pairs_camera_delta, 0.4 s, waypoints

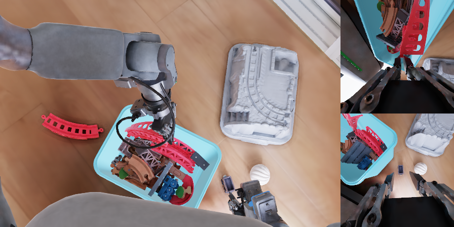R 182 208 1036, -15 -21 97, 95 -29 8, 44. L 2 72 1030, 18 65 73, 33 -74 58, 8. Camera 1203, 0 -25 -97

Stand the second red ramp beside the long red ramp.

R: position x=+2 y=+1 z=-1 rotation rx=-0.1 ry=+0.3 rz=-0.1 grip=+1 | L: position x=+0 y=-26 z=-96 rotation rx=+0.2 ry=+0.3 rz=+0.2 grip=-8
